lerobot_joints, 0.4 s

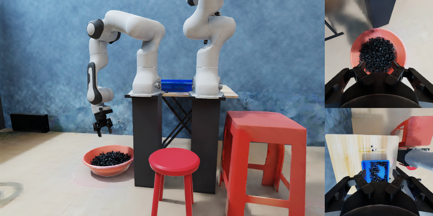R joints 1 -40 0 -154 0 111 45, 324 -155 844, -3 0 -100, -100 -1 3, 85. L joints 66 72 1 -116 -6 171 140, 132 490 239, -12 -28 -95, -93 38 1, 85. Camera -1143 -119 712, 96 17 -21, 17 -99 0
{"right_j1.pos": 0.8, "right_j2.pos": -40.3, "right_j3.pos": -0.1, "right_j4.pos": -153.6, "right_j5.pos": -0.2, "right_j6.pos": 111.5, "right_j7.pos": 45.4, "right_grip.pos": 100, "left_j1.pos": 65.7, "left_j2.pos": 72.5, "left_j3.pos": 0.6, "left_j4.pos": -116.4, "left_j5.pos": -6.4, "left_j6.pos": 171.1, "left_j7.pos": 139.5, "left_grip.pos": 100}

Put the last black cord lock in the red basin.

{"right_j1.pos": 0.8, "right_j2.pos": -40.3, "right_j3.pos": -0.1, "right_j4.pos": -153.6, "right_j5.pos": -0.2, "right_j6.pos": 111.5, "right_j7.pos": 45.4, "right_grip.pos": 100, "left_j1.pos": 65.8, "left_j2.pos": 72.8, "left_j3.pos": 0.5, "left_j4.pos": -115.8, "left_j5.pos": -6.0, "left_j6.pos": 171.2, "left_j7.pos": 139.2, "left_grip.pos": 100}
